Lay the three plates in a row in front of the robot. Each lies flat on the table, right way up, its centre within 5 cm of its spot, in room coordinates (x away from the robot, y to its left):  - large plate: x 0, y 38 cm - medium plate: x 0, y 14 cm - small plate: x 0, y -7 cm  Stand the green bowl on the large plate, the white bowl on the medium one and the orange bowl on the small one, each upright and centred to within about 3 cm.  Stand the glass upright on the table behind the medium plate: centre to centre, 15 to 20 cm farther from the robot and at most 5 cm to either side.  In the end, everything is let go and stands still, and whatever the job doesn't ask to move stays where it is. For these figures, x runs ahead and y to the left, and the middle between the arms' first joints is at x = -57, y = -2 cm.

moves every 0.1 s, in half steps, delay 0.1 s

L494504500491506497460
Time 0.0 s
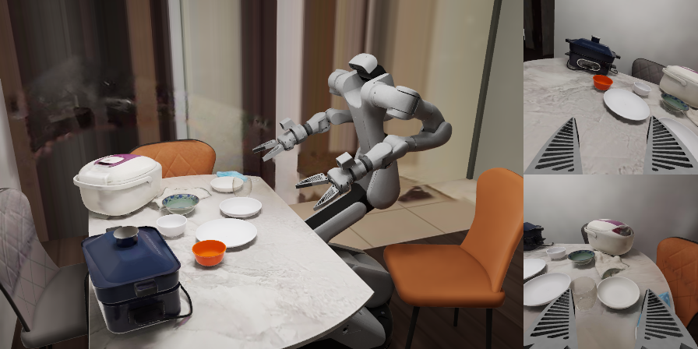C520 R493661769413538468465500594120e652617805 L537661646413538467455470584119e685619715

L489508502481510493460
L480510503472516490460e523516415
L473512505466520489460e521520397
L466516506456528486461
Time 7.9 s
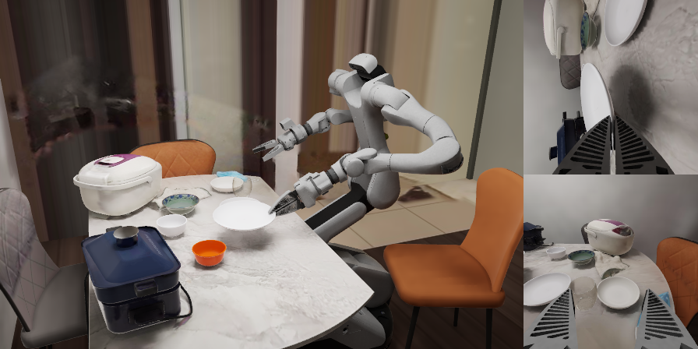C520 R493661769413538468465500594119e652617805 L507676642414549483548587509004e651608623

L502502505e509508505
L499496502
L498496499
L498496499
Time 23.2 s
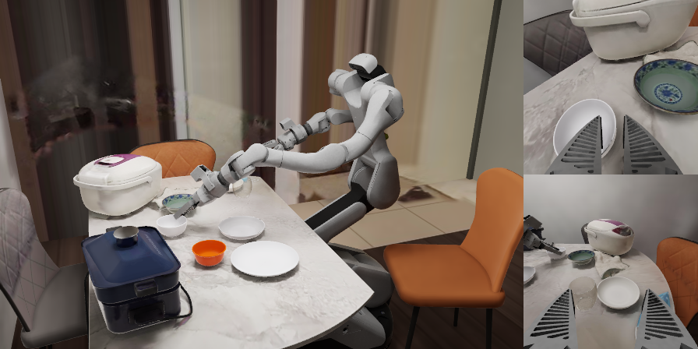C520 R493661769413538468465500594119e652617805 L419687659429568521542516590036e563621647

L485524505
L492512505
L496502505
hold
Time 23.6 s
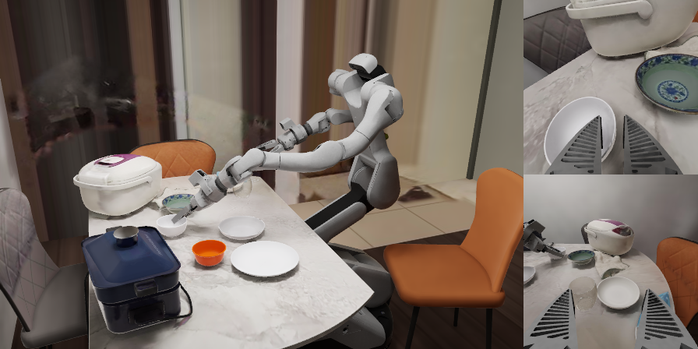C520 R493661769413538468465500594119e652617805 L417690660429568521542516590036e560619649

hold
L497498501500500500463
L497498501500500500463
L499498502499500502482
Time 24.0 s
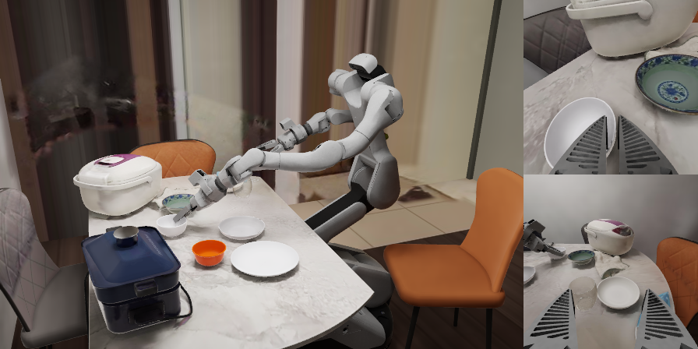C520 R493661769413538468465500594119e652617805 L417690660429568521542516590012e560619649

L499498502499500502495
L511488500500500500495
L520474497500500500495
L537456499
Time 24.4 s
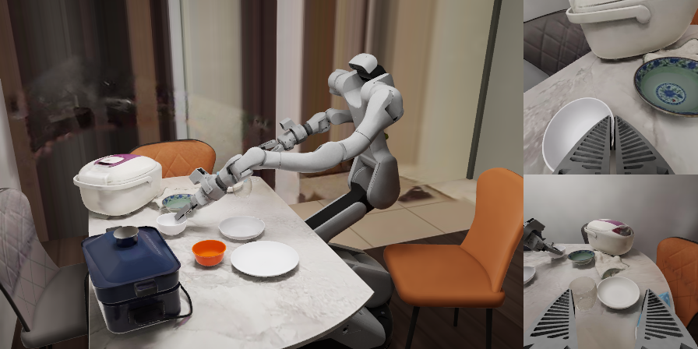C520 R493661769413538468465500594119e652617805 L418688661429567521542516589005e562621648

L548446497
L543452494
L534464494
L519482494
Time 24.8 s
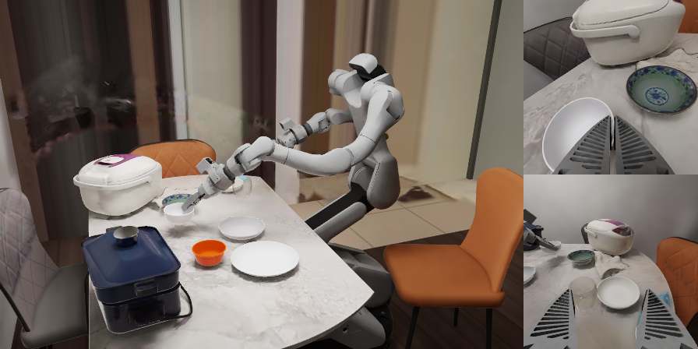C520 R493661769413538468465500594119e652617805 L425678661429567522542516589005e568625645

L508494495
L504500495
L502500494
L502500494
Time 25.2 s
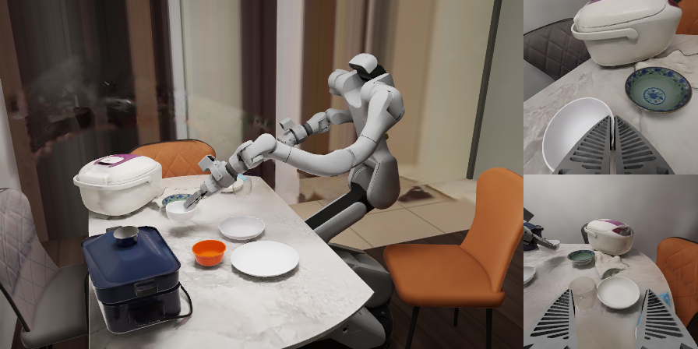C520 R493661769413538468465500594119e652617805 L426676661429567521542516589005e569626644

L502500494
hold
hold
hold
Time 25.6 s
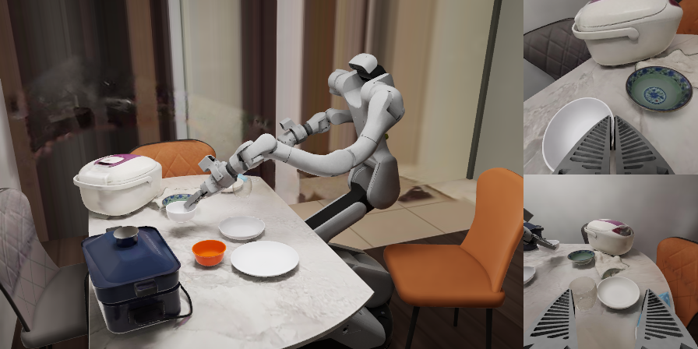C520 R493661769413538468465500594119e652617805 L427676661429567521542516589005e571626643

hold
L521500501501504498495
L544500503501506498495
L580500502498510499495
L607502504499514497495
L629506503500518496495
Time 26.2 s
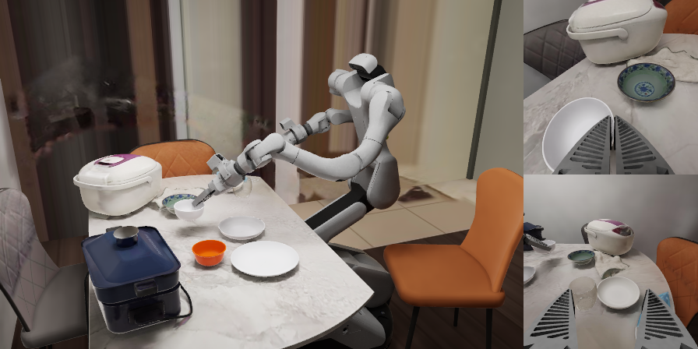C520 R493661769413538468465500594119e652617805 L440675662431568526548516586005e580630639

L637508504499520497495
L637516504499518497495
L634524507499518497495
L621536509499514497495
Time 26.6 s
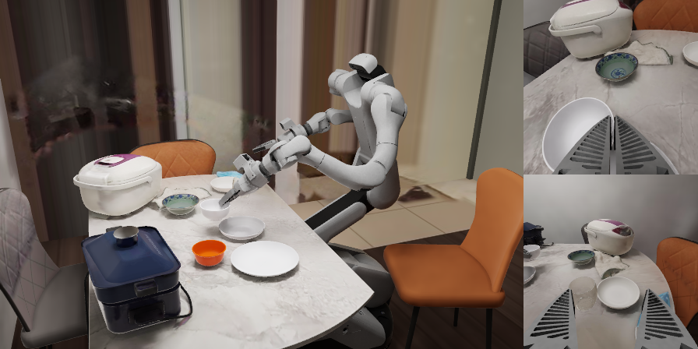C520 R493661769413538468465500594119e652617805 L466675662435568534558516580005e601633632

L611546511500510496495e605496481
L587556513501508496495e586494487
L563558502
L535550504
